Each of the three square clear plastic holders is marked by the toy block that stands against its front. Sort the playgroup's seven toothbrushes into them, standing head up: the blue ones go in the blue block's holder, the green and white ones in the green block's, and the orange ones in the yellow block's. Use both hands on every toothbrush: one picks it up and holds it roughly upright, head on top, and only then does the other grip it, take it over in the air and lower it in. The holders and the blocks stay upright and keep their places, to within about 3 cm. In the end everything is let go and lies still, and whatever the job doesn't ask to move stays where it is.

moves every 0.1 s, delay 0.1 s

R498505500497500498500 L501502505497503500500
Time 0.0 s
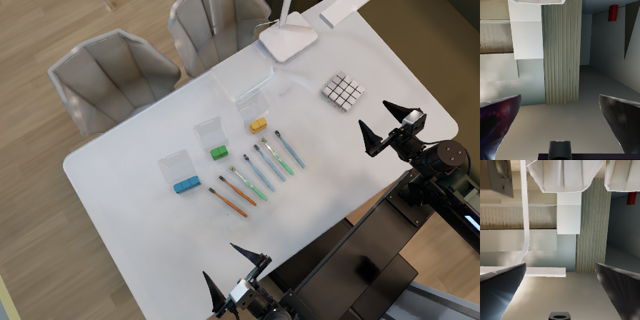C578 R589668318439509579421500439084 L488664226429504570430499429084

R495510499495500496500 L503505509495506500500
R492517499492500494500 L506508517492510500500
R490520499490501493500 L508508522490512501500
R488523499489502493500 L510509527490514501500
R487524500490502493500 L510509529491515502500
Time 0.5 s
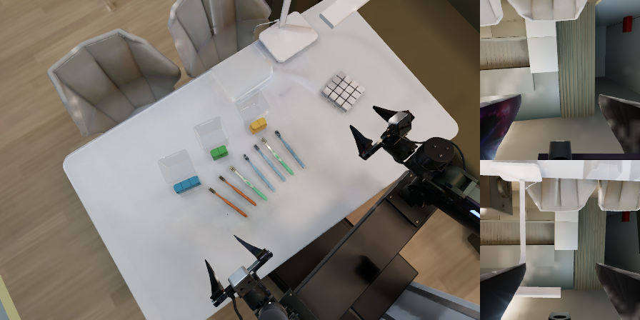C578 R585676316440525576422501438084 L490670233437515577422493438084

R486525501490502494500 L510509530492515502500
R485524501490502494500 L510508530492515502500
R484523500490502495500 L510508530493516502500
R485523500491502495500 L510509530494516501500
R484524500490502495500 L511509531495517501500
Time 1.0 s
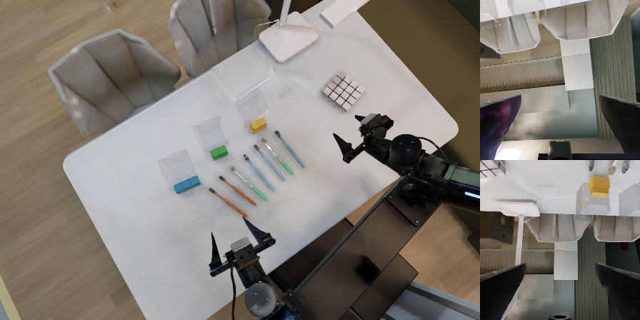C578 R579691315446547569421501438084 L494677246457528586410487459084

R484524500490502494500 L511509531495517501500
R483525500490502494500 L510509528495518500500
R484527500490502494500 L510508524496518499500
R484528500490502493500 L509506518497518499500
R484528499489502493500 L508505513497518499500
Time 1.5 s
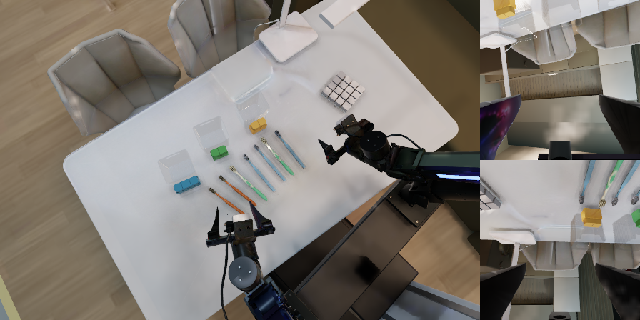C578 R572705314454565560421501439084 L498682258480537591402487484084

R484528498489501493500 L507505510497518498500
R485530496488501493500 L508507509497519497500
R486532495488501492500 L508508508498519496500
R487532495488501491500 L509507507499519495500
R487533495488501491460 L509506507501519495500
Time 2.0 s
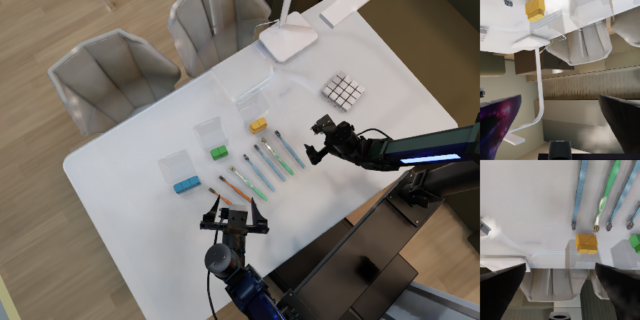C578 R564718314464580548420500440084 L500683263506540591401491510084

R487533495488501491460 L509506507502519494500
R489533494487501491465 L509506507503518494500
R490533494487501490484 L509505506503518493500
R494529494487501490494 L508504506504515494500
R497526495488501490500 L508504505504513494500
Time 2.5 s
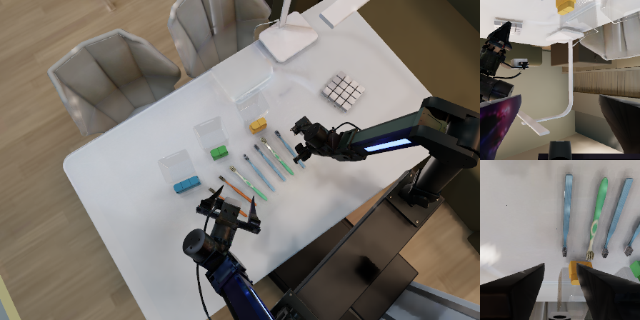C578 R557732312475591532420499440037 L501686267532535588406498535084

R501520495488501490500 L507503502502508496500
R503516495487501489500 L505502500501504498500
R504514495487501489500 L504501499
R505514494487501488500 L503501499
R506514494487500488500 L504502499
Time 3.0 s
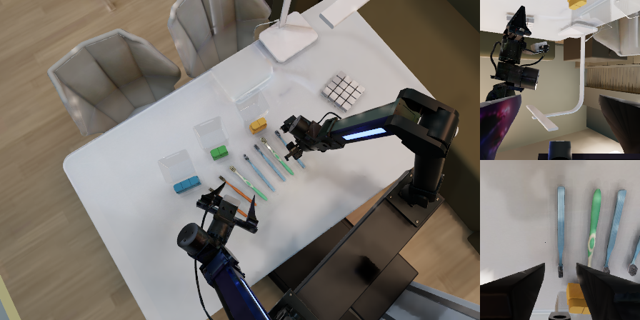C578 R554738312488598515419499441037 L502686268540532586409500542084

R507514494487500488500 L504502499
R507514494486500489500 L503502499
R507513493487500489500 L503501499
R507510494491500491500 L503501499
R508509493491500491500 L503501499
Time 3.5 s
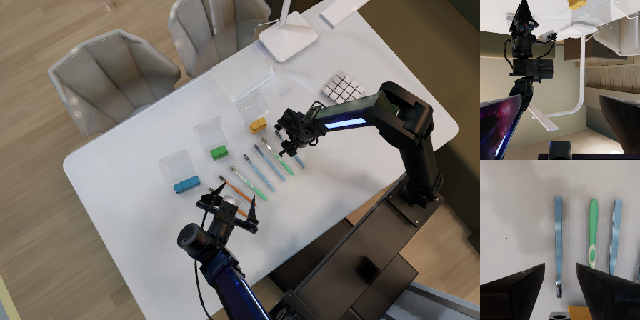C578 R553743312500600498419499442037 L502686268540532586409500542084

R507510494490500491500 L503502499
R508509495491500492500 L503502499
R509509494492499492500 L503501499
R508510494492499492500 L502501499
R507508494494500494500 L502501499
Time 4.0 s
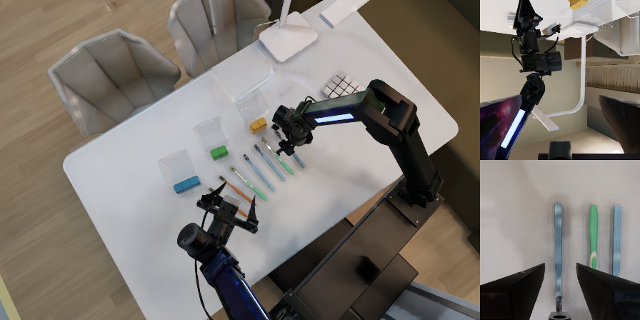C578 R553746311508599487419499441037 L503686268540532586409500542084

R508505494496500495500 L502501499
R507503496498500497500 L502501500
R506504496498500497500 L502501500
R506504496498500497500 L502501500
R506504496498500497500 L503501499
R506503496498500497500 L503501499
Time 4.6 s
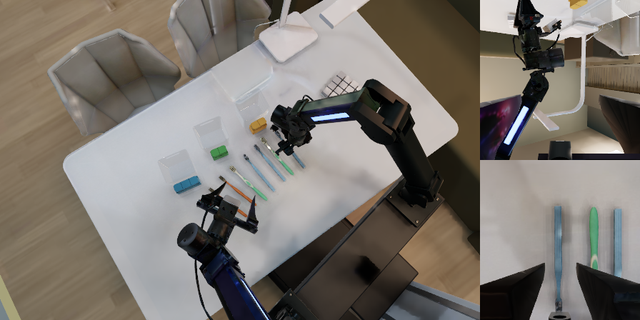C578 R553746311511598484419499442037 L503686268540532586409500543084

R506503496498500497500 L502501500
R507504496498500497500 L502501500
R507504496499500497500 L502501500
R507504496499500497500 L502501500
R506504496499500497500 L502501500
R506504496
R506503496
R506504496
R506504496
R506503496
R506503496
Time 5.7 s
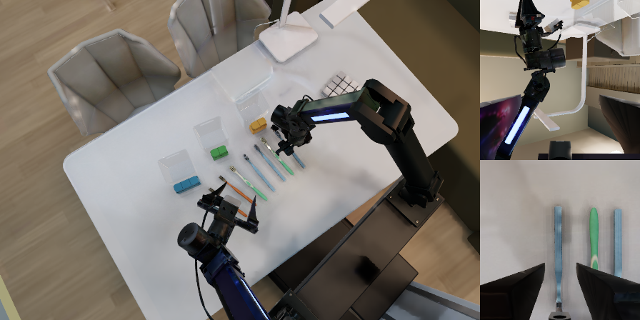C578 R553746311511598483419499442037 L503687268541531586410501543084

R506503496
R506503496
R506504496
R505503497
R504502498
R503502499
R503502499
R503501499
R502501499
R503501499
R503504499
R503507499
R503508499
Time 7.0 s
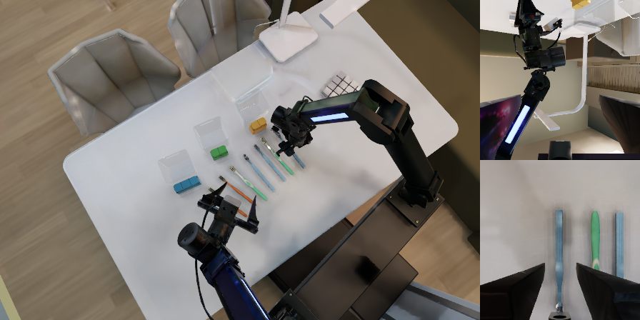C578 R554747310512598483419500441037 L503687268541531585410501543084

R502508500
R502508500
R502508500
R501508500
R501509501
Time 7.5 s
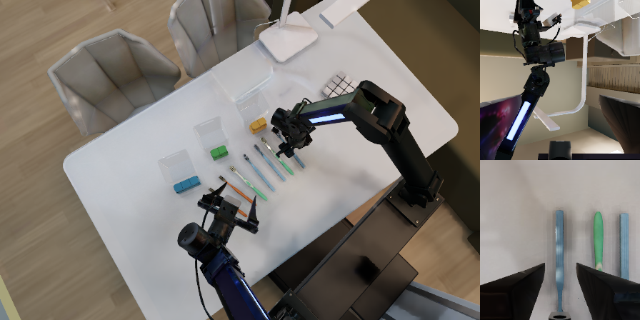C578 R555750310513598482419500441037 L503687268541531585410501543084

R501508501
R501508501
R501508501
R501507501
R501508501
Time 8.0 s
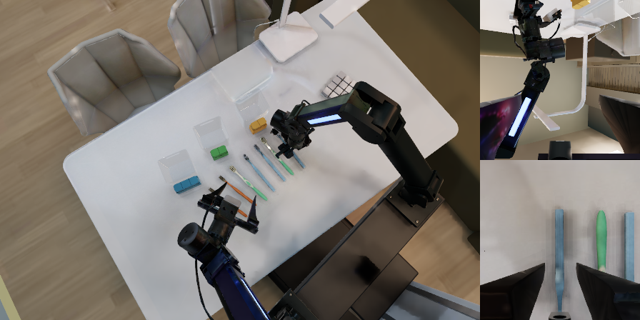C578 R555754310513598482419500441037 L503687268541531585410501543084

R501509501
R502508500
R502507501
R501508501
R502508501
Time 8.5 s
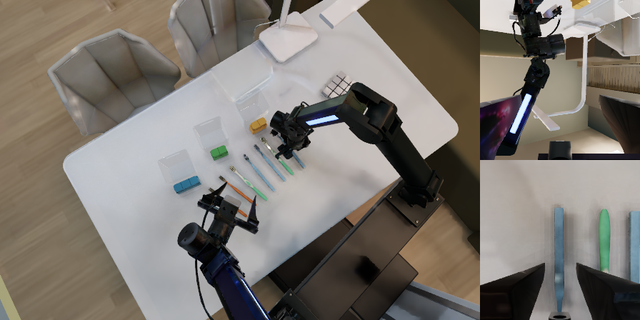C578 R555756310513598483419500441037 L503687268541531585410501543084

R502508501
R501509501
R501509501
R500500500
hold
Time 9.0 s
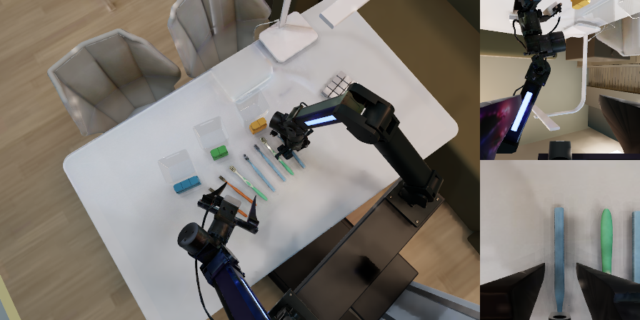C578 R555757310514597482419500441037 L503687268541531585410501543084

hold
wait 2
R501500500500500500464 L500500500500500500460
R501500500499500500464 L500500500500500500460
R500500500499500500478 L500500500500500500464
R499500499499500501490 L500500500500500500483
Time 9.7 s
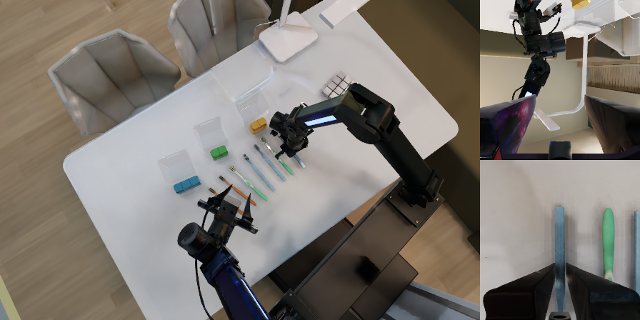C578 R555757310514598483419501441011 L503687268541531585410501543047

R500500499499500500490 L500500500500500500494
R501499499499500500490
R500495499
R500490499
R499481499500497504490
R498474497501495507490
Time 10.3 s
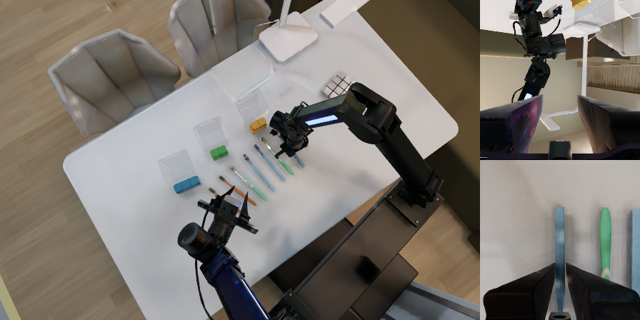C578 R555755310512598483419500441011 L503687268541531585410501543036

R492468496502492512490
R486465495502490515490
R488475496501492511490
R485477494502491511490
R483474490502490512490
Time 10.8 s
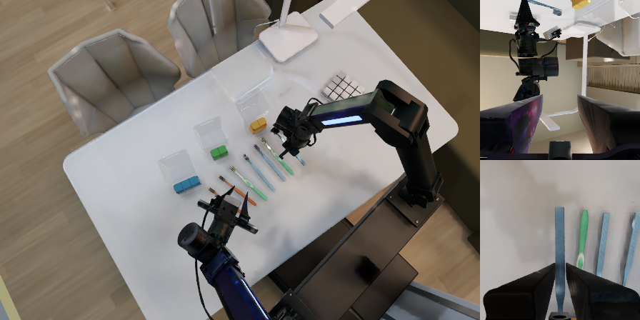C578 R551742308498599487427490433011 L503687268541531585410501543036

R482477491502492511490
R479480492502491513490
R479481489502490514490
R472477486503488517490 L500499502
R468477486503488519490 L500499504
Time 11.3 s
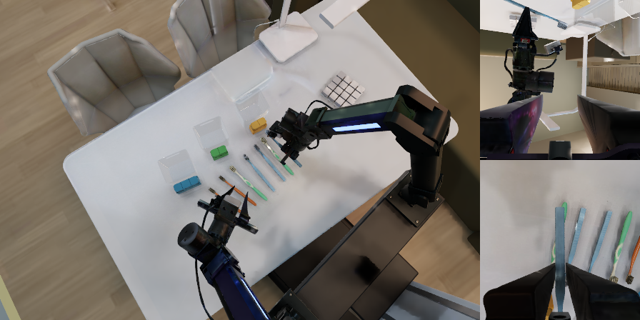C578 R544732304481598490439481423011 L503687268541531585410501543036

R469479486503487519490 L500499506501501499500
R470479487504487519490 L499500506
R470478487504487519490 L500499506
R470478487504488519490 L500498506501501500500
R471479488504488519490 L500499506
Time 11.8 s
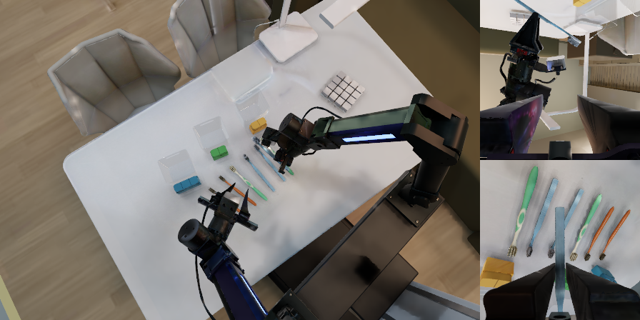C578 R532724297458590490461472412011 L503686270543530585410501545036

R472479488504487519490 L499499506501501499500
R473479488504487519490 L500499506
R473479488504487519490 L500499506501502499500
R475480488504487520490 L500499506
R476480489504487520490 L500499506
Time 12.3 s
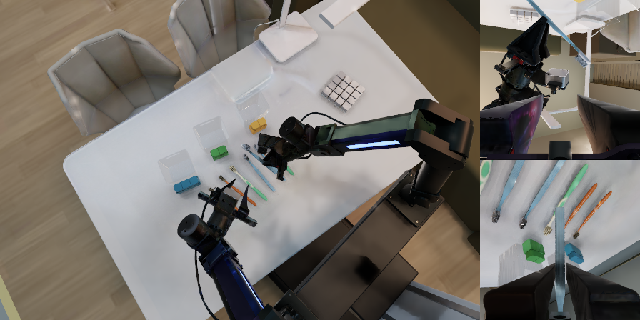C578 R521717292438577485485470406011 L503686273545529585411502546036

R481483491504487520490 L501499506501501500500
R484486493504486519490 L500499506
R488489494504486519490 L499499506501501500500
R488489495505487520490 L499499506
R489489495505487520490 L500500506501501499500
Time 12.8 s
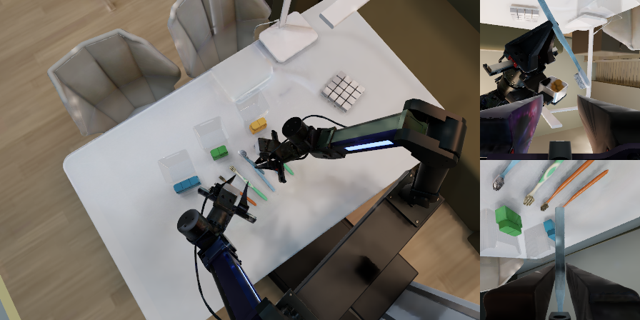C578 R514712289423559476510474404011 L504686275546527584412501548036

R489487495505487520490 L500499507
R490487495504487520490 L500499507501501499500
R491488494504487519490 L500499506
R494491496503490514490 L500500504
R494490497504491513490 L500499504501501500500
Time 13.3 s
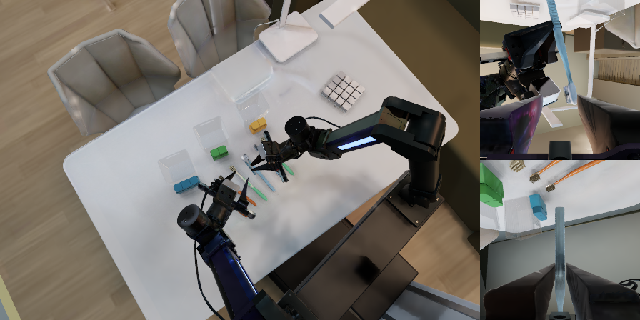C578 R510709287415539464532484407011 L504686278548526584413501549036

R493490497504490514490 L499499504
R494491497503491513490 L499499504
R495491497503492512490 L500499505500501499500
R495491496503492512490 L500500505
R496493497502494509490 L500500503
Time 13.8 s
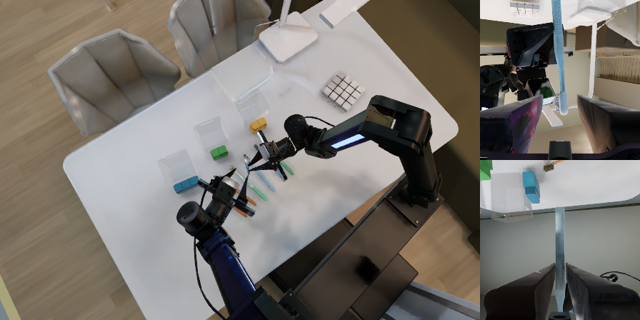C578 R508707286414526456544494410011 L504685280549525583414501551036

R498495498501497505490
R499496500501498503490
R500497500
R500498499
hold
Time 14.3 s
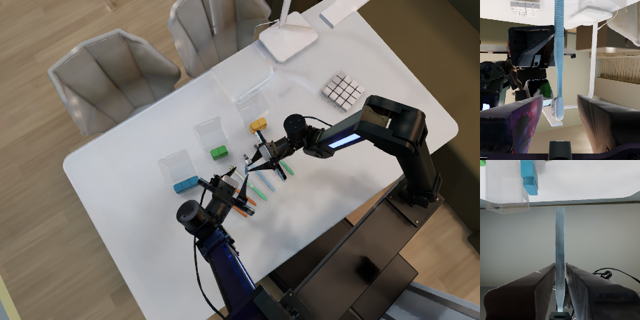C578 R507706285414523454547498412011 L504685280550525583414502551036

hold
L505503507
L510505512
L510506516
L507505516
L504504513
L502502510
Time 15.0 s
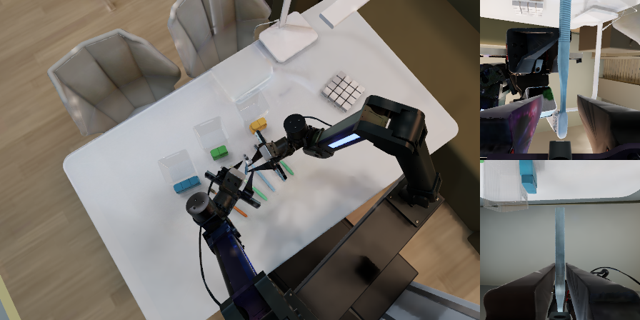C578 R507705285415522453548499412011 L509687286551525582415503552036

L499501506500498501464
L498501503500499501464
L497501501500499501477
L499501500500500501494
L499501500500499501494
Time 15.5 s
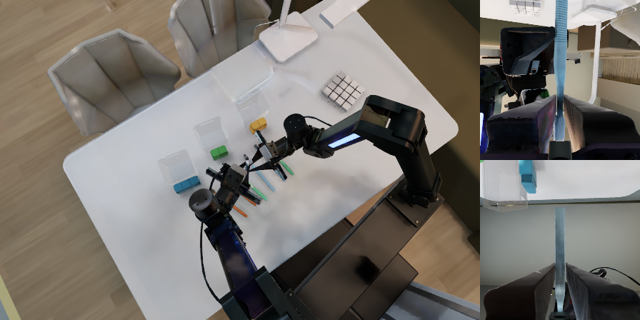C578 R507705285415522453548499413011 L509688288550525583414502551006

L499501500500499500494
R500500501500501499526
R500500501500501499526
R505500503500501499520
R509499504
R514503506499502496500 L494500501499497501494
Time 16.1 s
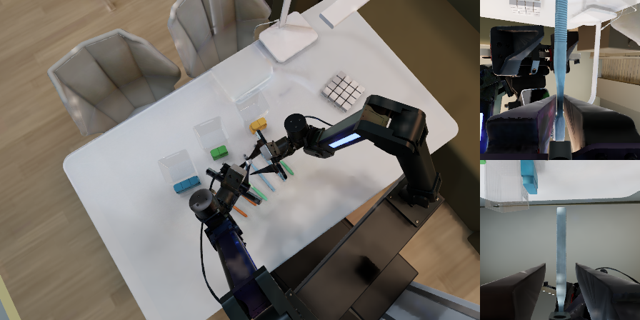C578 R508706286414522454547499412035 L509688288550525583414503551006

R516506505498504492500 L489500502499495501494
R515512504497508487500 L479500503498491500494
R513516504497510483500 L473500505498489499494
R511520502496512481500 L467500506498488499494
R509521500495512481500 L466500506498488500494
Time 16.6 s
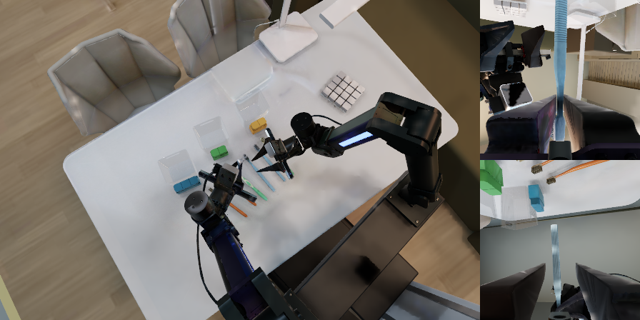C578 R514709288414535462537489408036 L502688289541526587409504542006

R508522499495512481500 L464500506498488500494
R508521500496512481500 L465500506498488499494
R508521499496512481500 L465501505497488499494
R507522499496512481500 L465501505497488499494
R506521499496512481500 L465501505497488499494
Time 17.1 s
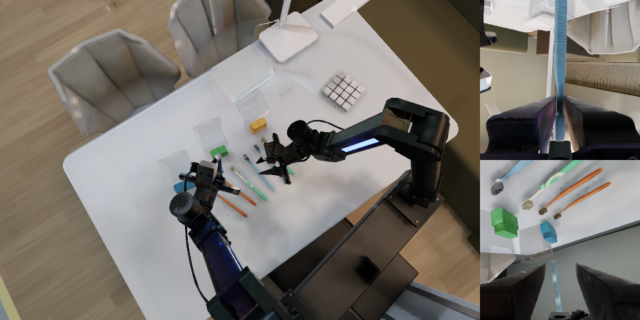C578 R517719288422557474514477404036 L486688291525529592403506525006

R507520499496513481500 L465502505497488499494
R507520499496513481500 L465502505497488499494
R507520499496513481500 L465502505497488499494
R508521499496513481500 L465502504497488499494
R509523499495513480500 L465502504497488499494
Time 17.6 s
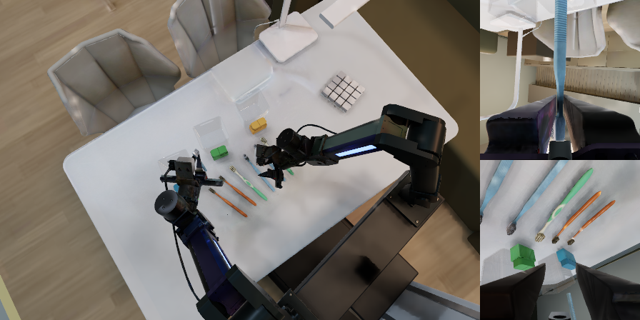C578 R519728288437576484489471405036 L470688294509532594401507507006

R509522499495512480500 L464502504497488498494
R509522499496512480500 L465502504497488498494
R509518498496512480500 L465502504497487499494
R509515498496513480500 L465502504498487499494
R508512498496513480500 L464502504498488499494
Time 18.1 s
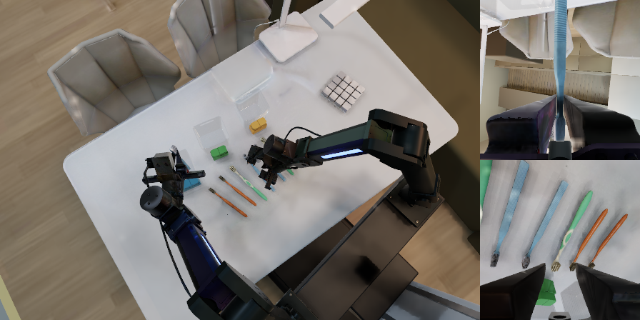C578 R521737287459591489463472411036 L455689296492535593401509489006

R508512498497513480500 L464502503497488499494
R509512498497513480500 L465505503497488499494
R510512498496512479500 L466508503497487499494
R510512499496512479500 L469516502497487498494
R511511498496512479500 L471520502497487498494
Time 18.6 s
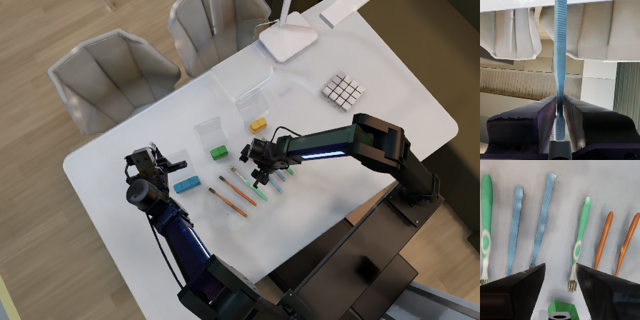C578 R522741287484598489441481422036 L439691298476539589405509471006

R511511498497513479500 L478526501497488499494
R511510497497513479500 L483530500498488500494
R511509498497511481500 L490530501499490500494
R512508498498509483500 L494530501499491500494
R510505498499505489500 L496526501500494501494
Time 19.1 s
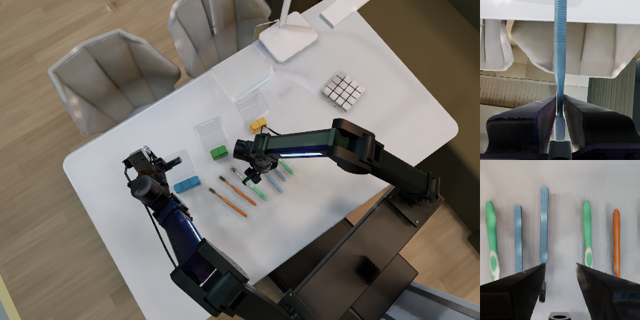C578 R522746287507598484425495434036 L432704299463544582411510455006

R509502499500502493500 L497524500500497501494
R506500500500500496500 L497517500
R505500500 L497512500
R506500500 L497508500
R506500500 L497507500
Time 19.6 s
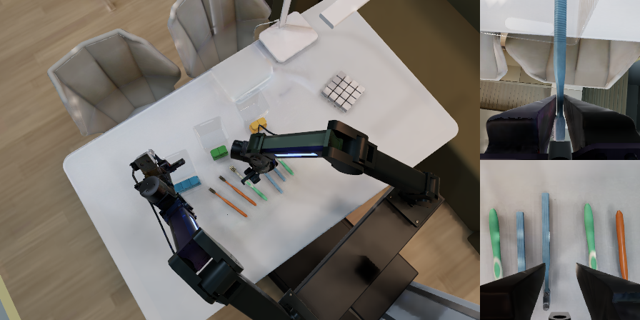C578 R523747287512598483423498436036 L432714299461544581413510452006

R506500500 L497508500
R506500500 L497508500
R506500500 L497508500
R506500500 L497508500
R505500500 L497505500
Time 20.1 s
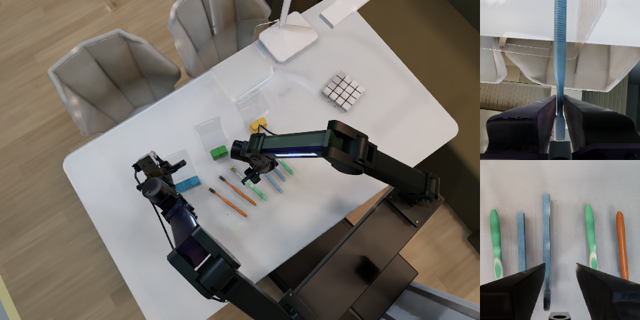C578 R524747287513598483423499436036 L432718299461544581413510452006

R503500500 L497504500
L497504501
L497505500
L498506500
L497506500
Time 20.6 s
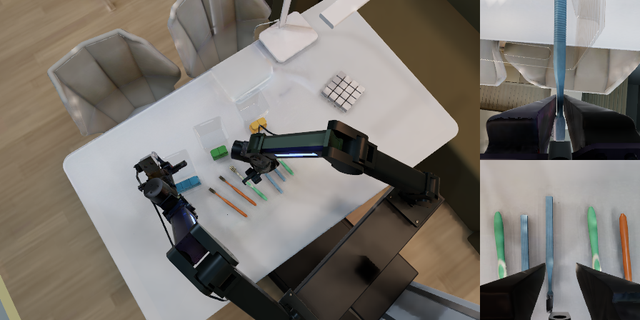C578 R525747287514597483423500436036 L432721299461544581413510452006

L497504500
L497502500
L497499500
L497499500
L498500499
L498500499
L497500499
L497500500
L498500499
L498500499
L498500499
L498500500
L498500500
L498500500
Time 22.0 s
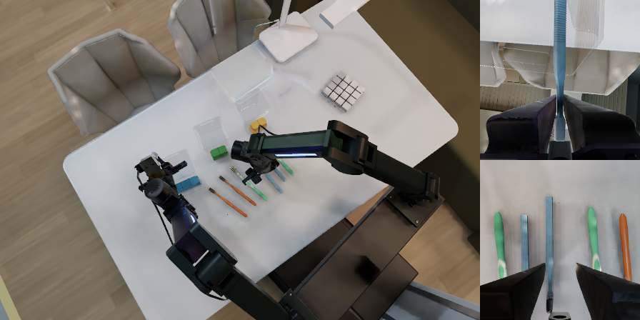C578 R525747287514597483423500436036 L432723299461544581413510452006

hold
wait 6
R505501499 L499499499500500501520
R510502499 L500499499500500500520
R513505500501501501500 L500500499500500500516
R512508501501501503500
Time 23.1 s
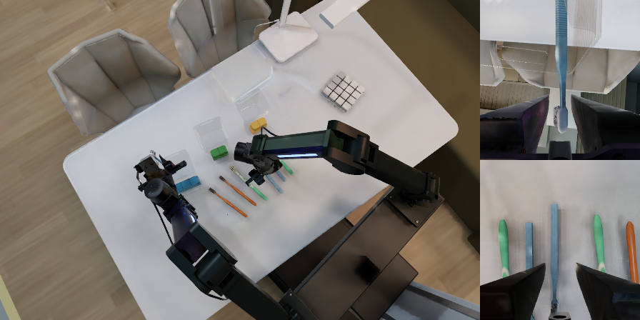C578 R529748286516597482423501436036 L431722299460543581413510452024

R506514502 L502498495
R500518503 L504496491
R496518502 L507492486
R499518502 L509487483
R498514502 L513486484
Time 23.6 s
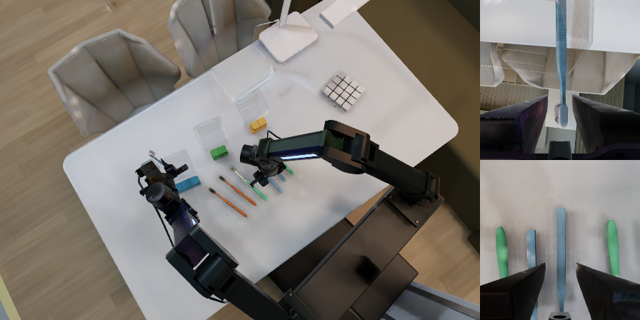C578 R532755285515597483422501437036 L433722294459544580414510451025

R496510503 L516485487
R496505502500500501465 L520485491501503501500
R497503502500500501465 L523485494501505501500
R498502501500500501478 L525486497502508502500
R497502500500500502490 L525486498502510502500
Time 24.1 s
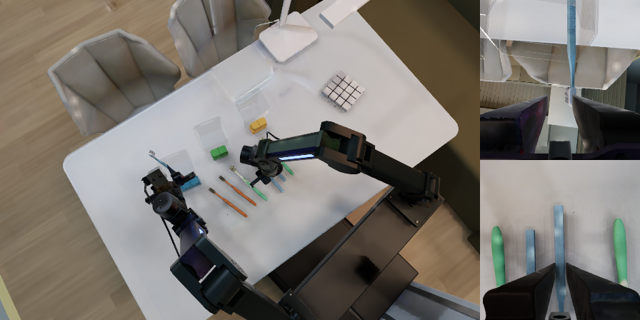C578 R532758286516597483422502437011 L441716288461543581412510453025

R497502500500500502490 L525486499502511501500
R497502501500500502490 L526486499502511501500
R497495501 L527487499502511501500
R497489501 L527488499502510502500
R496480501500497505490 L527487499502510502500
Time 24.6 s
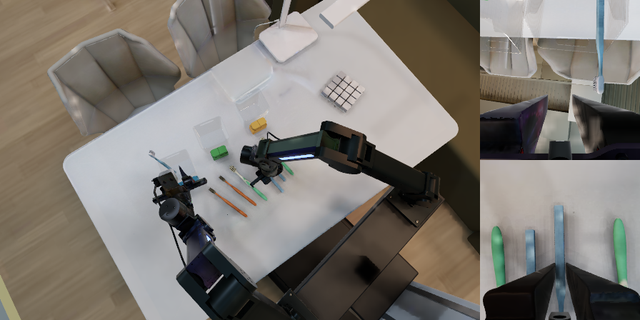C578 R532757286515598484422501437011 L452710287472541587407510466025

R495473500501495509490 L527486499503511502500
R491470501502491515490 L527486499503511501500
R488470501503489518490 L526487498502511501500
R486470501503487520490 L527487498502511501500
R485471500503487521490 L527488497502511501500
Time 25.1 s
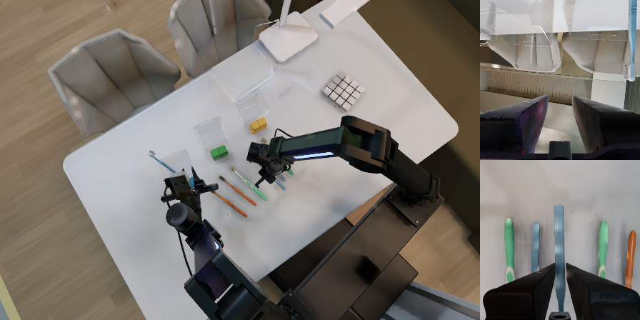C578 R532745286501599487430492429011 L463705286484537592403509480025

R484472500503487521490 L528489497501510501500
R482473500504487521490 L528488498502510501500
R481474501504487521490 L528488498502511501500
R481474500504487521490 L528489497502511500500
R480475500503486522490 L528489496501511501500
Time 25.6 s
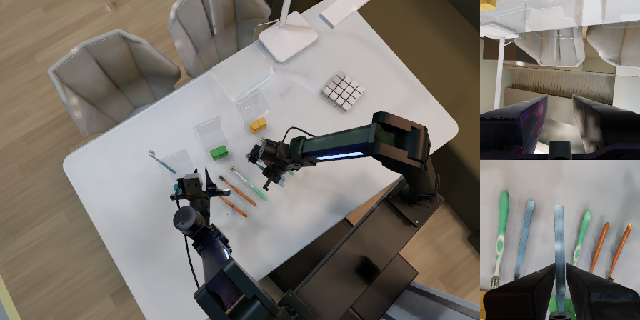C578 R528734286476597491448479417011 L474699285497534594401508494025

R480475501503486522490 L528490496501511500500
R480475502504487522490 L528490496501510500500
R480475501504487522490 L528489496501510500500
R480475501504487522490 L529489496501511500510
R481475501504486522490 L528489496502511500510
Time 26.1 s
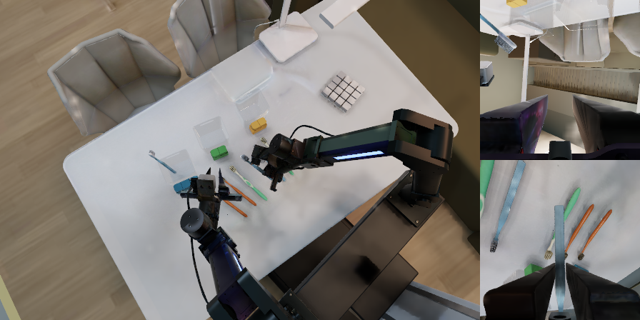C578 R522726286451587488472472408011 L485694284510531594401507508027

R481475500504486523490 L527491495501511500506
R481475500504486523490 L525491495501511501500
R482475499504486523490 L521493496501510501500
R483475500504486523490 L517496497501510500500
R484475499504486523490 L515496497501511500500
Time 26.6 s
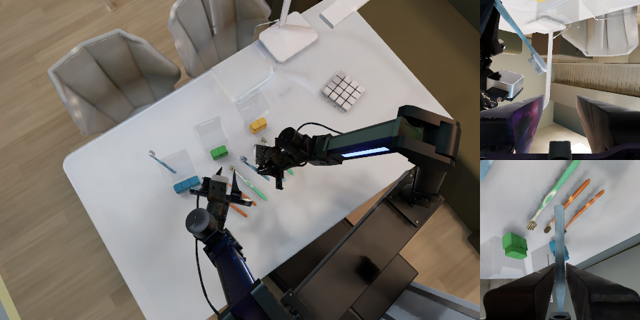C578 R517718286431570481498471404011 L494690283522529593403505522034

R485476499505486523490 L514496497502511500500
R487478498505486523490 L513496496502511500500
R488478498505486523490 L513495496502510500500
R488478498505486522490 L513495496501510500500
R490479498504487521490 L513496497501510500500
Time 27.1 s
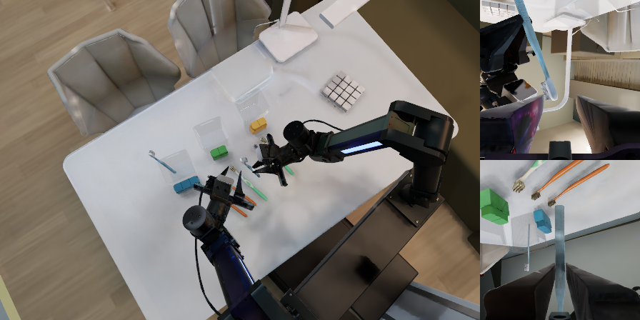C578 R512712285418549470523480405011 L499688282535527590407503536034

R492483499503490516490 L510497497501508500500
R493484499503491515490 L510498497501507499500
R493484499504491515490 L510497497501507499500
R494484499504490516490 L510496497501508499500
R496487499503493512490 L509498497500506499500
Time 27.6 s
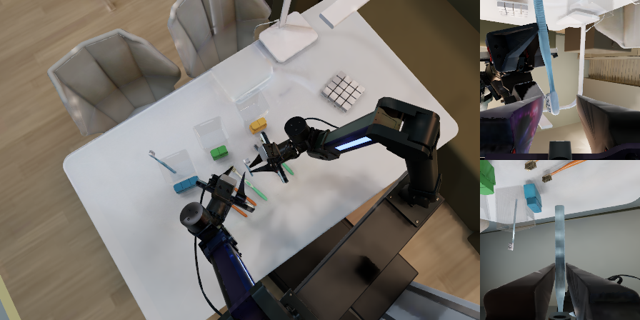C578 R509708285415533460539489408011 L502687282543525586410502545034

R496487499503494511490 L509498496500505499500
R496486499503493512490 L510497496500506500500
R496488500503494510490 L509496497501505500500
R498491499502496507490 L507497498501504499500
R499493499501497504490 L506498498
